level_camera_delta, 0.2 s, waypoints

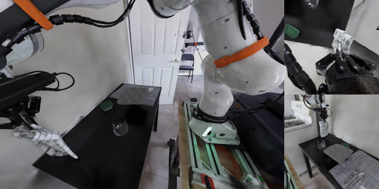R -400 240 204, -13 99 3, -12 2 -99, 9. Camera 481, -2 54 84, 100 4 0

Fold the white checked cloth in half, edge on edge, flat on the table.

R501504502500500501491
